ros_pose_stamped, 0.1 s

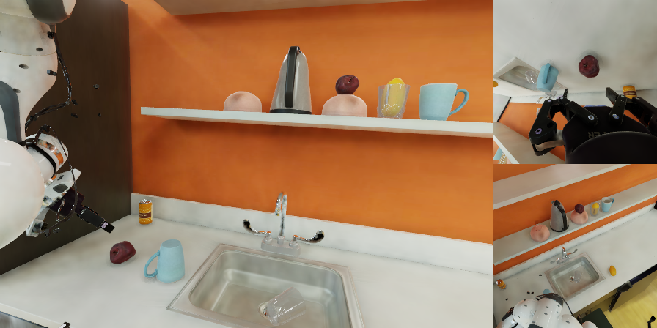R 485 239 239, 56 -44 -70, 50 86 -14, 87. Camera -90 -349 576, 95 25 -16, 27 -96 5
pose: {position: {x: 0.4851, y: 0.2393, z: 0.2388}, orientation: {x: 0.213, y: 0.898, z: -0.163, w: 0.348}}
gripper: {position: 0.0866}

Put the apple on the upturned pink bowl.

pose: {position: {x: 0.4810, y: 0.2549, z: 0.2159}, orientation: {x: 0.309, y: 0.871, z: -0.133, w: 0.359}}
